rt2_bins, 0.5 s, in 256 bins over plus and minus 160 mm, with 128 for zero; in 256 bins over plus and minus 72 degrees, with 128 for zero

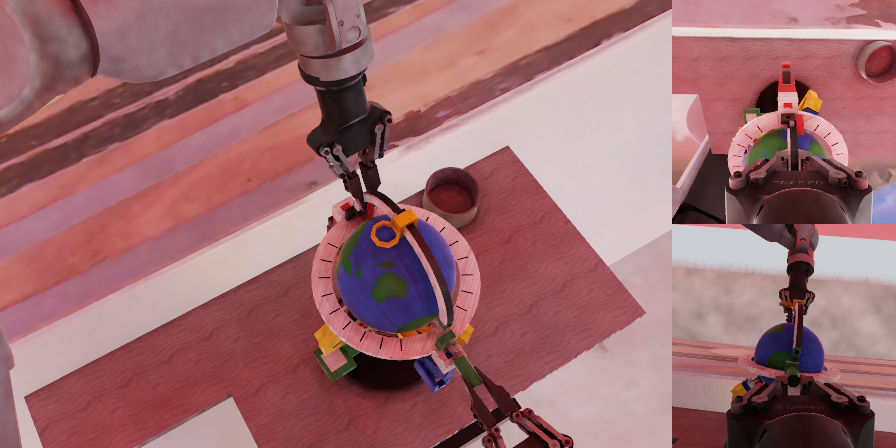R 324 -81 122, 74 67 3, 67 -74 11, 15. L 496 67 167, -30 -26 -92, 67 -74 -1, 12. Camera 99 29 882, 45 8 -89, 18 -98 0

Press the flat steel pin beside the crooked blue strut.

0 128 128 127 128 128 128 255 128 125 133 129 126 127 255
